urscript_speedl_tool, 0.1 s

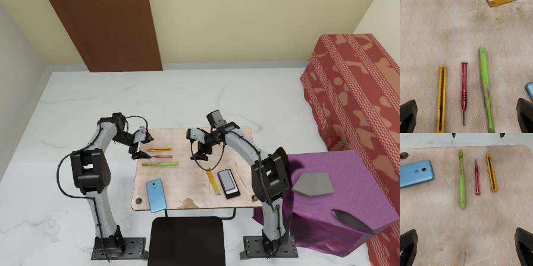R -42 832 470, -74 67 0, 0 0 100, 98. L -254 871 499, 72 69 1, 1 0 -100, 97. Camera 983, -1 83 55, 100 1 0

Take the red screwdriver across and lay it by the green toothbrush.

speedl(in_tool([0.000, 0.000, 0.000, 0.00, 0.00, 0.00]), a=5) # right
rq_move(0) # right
speedl(in_tool([0.000, 0.000, 0.000, -0.01, 0.02, -0.01]), a=5) # left
rq_move(0) # left
